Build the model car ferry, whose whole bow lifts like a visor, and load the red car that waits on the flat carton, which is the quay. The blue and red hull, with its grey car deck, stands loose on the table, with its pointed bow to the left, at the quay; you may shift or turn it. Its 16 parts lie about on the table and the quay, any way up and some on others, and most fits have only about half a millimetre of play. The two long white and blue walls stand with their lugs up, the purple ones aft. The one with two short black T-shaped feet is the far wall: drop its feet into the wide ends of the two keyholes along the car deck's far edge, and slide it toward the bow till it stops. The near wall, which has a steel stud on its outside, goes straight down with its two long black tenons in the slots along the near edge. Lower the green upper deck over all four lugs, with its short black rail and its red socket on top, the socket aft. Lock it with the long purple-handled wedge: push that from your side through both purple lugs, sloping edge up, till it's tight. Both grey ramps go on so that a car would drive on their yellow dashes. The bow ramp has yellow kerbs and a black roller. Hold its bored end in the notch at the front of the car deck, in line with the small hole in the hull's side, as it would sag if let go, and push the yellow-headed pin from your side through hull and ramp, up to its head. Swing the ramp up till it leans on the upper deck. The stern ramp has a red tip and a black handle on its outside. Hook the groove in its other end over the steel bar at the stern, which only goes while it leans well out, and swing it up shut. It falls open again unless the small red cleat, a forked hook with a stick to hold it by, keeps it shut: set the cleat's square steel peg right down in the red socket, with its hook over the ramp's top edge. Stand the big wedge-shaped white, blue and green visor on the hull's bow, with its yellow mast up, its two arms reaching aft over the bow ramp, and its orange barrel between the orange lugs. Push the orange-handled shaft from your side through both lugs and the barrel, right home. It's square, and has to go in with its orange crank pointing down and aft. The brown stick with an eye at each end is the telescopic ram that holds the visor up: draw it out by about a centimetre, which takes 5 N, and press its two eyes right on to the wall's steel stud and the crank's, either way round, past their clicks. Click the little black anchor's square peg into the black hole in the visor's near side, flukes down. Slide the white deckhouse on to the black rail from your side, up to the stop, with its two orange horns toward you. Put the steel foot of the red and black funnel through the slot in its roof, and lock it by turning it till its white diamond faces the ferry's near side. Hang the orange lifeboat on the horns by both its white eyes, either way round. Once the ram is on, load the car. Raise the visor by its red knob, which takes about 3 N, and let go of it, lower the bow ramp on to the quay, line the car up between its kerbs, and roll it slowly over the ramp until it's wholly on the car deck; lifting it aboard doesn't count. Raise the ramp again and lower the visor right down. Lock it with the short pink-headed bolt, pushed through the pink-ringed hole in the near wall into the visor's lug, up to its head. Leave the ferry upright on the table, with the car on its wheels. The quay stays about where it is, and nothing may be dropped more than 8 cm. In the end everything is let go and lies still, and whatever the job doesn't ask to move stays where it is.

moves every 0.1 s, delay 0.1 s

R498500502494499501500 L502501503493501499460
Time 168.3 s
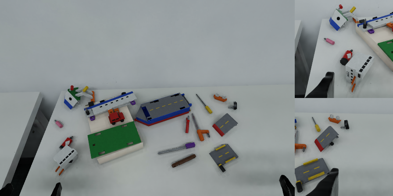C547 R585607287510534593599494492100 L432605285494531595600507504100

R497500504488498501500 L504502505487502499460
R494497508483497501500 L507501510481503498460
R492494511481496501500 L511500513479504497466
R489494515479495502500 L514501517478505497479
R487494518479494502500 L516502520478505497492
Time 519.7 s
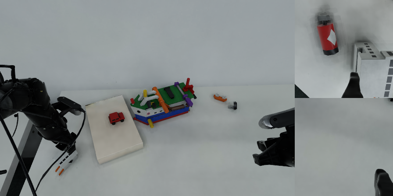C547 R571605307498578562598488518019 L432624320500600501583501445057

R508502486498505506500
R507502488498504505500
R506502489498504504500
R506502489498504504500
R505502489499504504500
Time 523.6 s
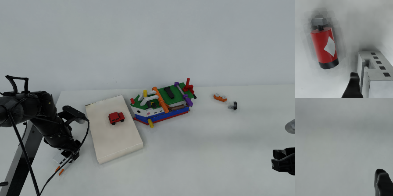C547 R576605301496579561600499507019 L432634320499600500583501444057

L500500499500500500460
L500500500500500500460
L500500500500500500460
L500500500500500500460
L500500500500500500460
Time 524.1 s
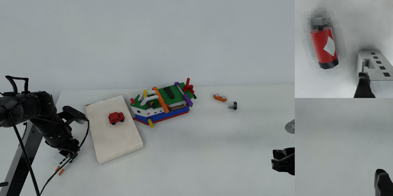C547 R576605301496579561600499507019 L432634320499600500583501444043

L500500500500500500460
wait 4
R487496507499497504512 L501490500
R474492514498495507512 L501480501501499499490
R472490515499495507506 L501478502
R469490517499495508500 L508474504502497496490
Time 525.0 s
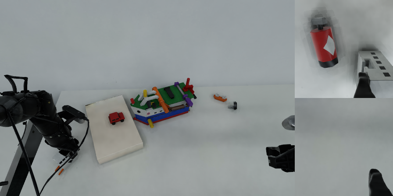C547 R571603303491579561599503510030 L432633320499600500583500444043

R466490519498495510500 L514473505503495493490
R461488523498494512500 L519472506504494491490
R470489519499495509500 L515477505504495493490
R469489519499495509500 L518478506504494492490
R467489520499494509500 L522478507504493490490
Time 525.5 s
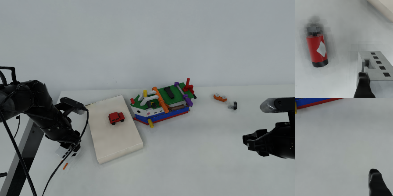C547 R558600310476580556597517518030 L437625322508600503586495449043

R461486523499493511500 L526475508505491488490
R470489518500495509500 L520479507505493491490
R470490518500495509500 L521478507505493491490
R467489520499494509500 L523477507505492490490
R461486524499493510500 L526474509506491488490
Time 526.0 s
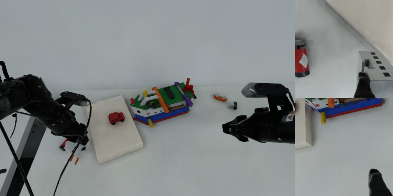C547 R546597316463577552593529524030 L444620323519598509589487456043

R470489518499495508500 L521478507505493490490
R469490516499494508500 L521478508505493490490
R466490517498493509500 L523476508505492489490
R460489520498492511500 L527473509506491487490
R471492514498494508500 L521477508505493490490
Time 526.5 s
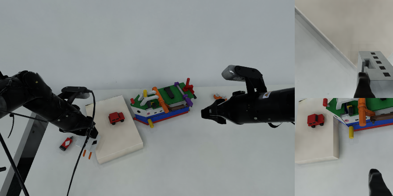C547 R533593324450572547586540531030 L453614325531594514590476464043

R473492512498495507500 L525476510506491488490
R473492513498495507500 L531473512506489486490
R477493511499495506500 L527476511505490488490
R486496506499497504500 L530476511504489486490
R493498502 L534476512503488484490
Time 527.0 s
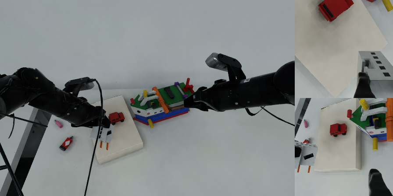C547 R523590330440567543580549534030 L463608328542588523589464473043

R496499500 L528479510502490487490
R496500500 L531480510500489485490
R496500500 L535481511499488483490
R496500500 L542482513497487480490
R497500501 L545484514495486479490
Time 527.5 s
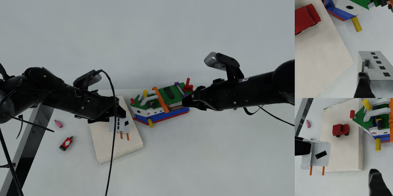C547 R522590330439567542579550535030 L477602332556577530582445487043

L544489514492487479490
L543490515491487480490
L543491515490488480490
L542491515490488480490
L529491511493491485490
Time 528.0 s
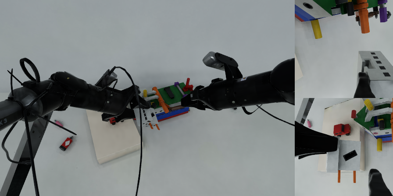C547 R522590330439567542579550535030 L494602336569565530566425510043

L526491510495492487490
L524490510495493488490
L524490510495494488490
L520490508496495490490
L517490507497496491490
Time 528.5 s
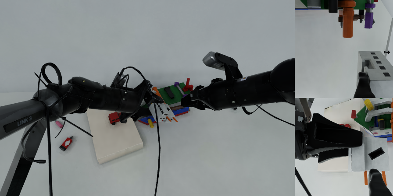C547 R522590330439567542579550535030 L503602339575558532554419523043

L515490506498496492490
L513490506498497493490
L512491506499497494490
L512491505499497494490
L512490505499497494490
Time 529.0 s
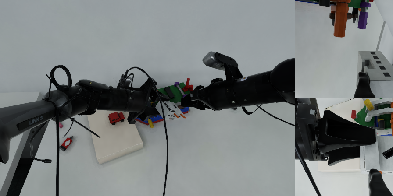C547 R522590330439567542579550535030 L507602341577555533547416528043

L511490505499498494490
L508490504500499495490
L506490503501500497490
L504490502
L504490502
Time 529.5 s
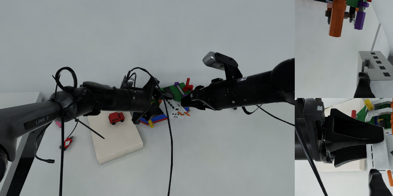C547 R522590330439567542579550535030 L509602341578552534543415531043

L503491502
L503491502
L503492501
L502495500
L502497499
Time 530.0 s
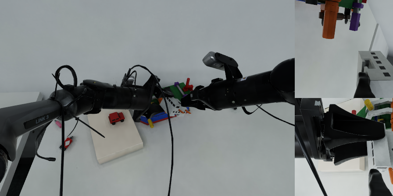C547 R522590330439567542579550535030 L510601342578551535543415530043

L501498499
L501498499
L501498499
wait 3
R496505503
R492509506
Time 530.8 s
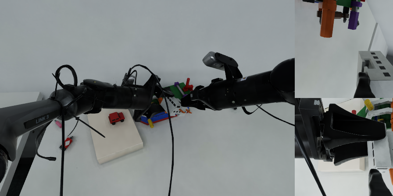C547 R521590330439567541579550535030 L510601342579551534542414530043

R491509508
R492507509
R494505509
R494504508
R497502507
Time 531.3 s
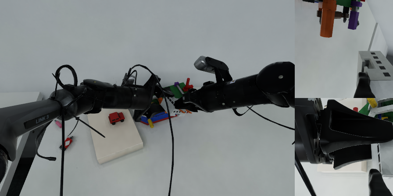C547 R518594332438568540579551535030 L510601342579551534542414530043

R497502506
R497503506
R496504507
R496503507
R498501506
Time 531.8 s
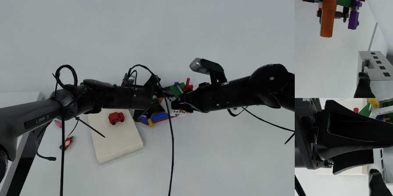C547 R516596333438568540579551535030 L510601342579551534542414530043

R500499505
R501499504
R501499503
R501499503
R501499503
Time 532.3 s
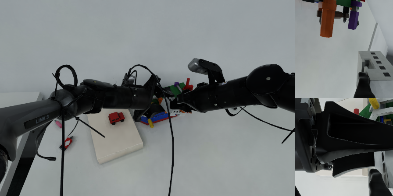C547 R515596334438567541579551535030 L510601342579551534542414530043

R501499502
hold
hold
hold
hold
R500500500500501500470
